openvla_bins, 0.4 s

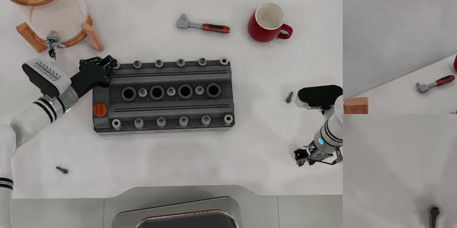R 344 120 921, 1 44 90, 99 -11 4, 22. L -151 -129 890, 56 -58 59, 79 58 -18, 12. Camera 972, 0 -20 -98

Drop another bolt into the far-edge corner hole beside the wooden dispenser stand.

130 131 131 113 134 132 94 129 129 133 147 124 132 0
